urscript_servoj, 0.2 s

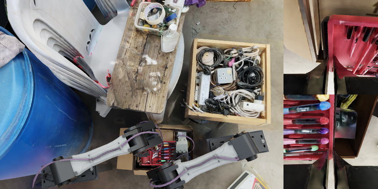R joints 104 193 71 22 15 113, -30 -142 -410, 29 -9 -95, -13 -99 5, 7. L joints -75 193 90 9 -1 -66, 38 63 -421, 0 7 -100, -15 -99 -7, 8. Camera -8 -6 881, 29 1 -96, -15 -99 -6
servoj([1.8170, 3.3607, 1.2367, 0.3902, 0.2654, 1.9637]) # right
rq_move(235) # right
servoj([-1.3077, 3.3699, 1.5773, 0.1517, -0.0226, -1.1562]) # left
rq_move(233) # left

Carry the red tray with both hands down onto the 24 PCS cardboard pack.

servoj([1.8147, 3.4035, 1.2730, 0.4068, 0.2697, 1.9461]) # right
rq_move(255) # right
servoj([-1.3118, 3.3969, 1.6268, 0.1232, -0.0407, -1.1267]) # left
rq_move(255) # left
